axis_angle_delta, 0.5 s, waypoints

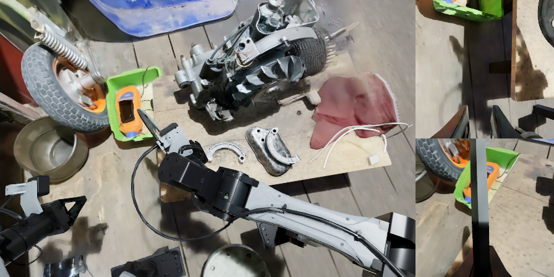R 296 55 183, 70 34 -63, 38 -92 -8, 8. L 236 315 166, 41 -45 -80, -8 -89 46, 20. Camera 144 1 750, 26 -7 -96, -28 -96 0

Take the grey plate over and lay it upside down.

right position: 0.3 -0.1 -1.9; rotation: -0.85 -0.19 0.49 26.0; gripper: 0.0
left position: -0.8 1.0 0.8; rotation: 0.89 -0.15 -0.43 5.2; gripper: 2.0
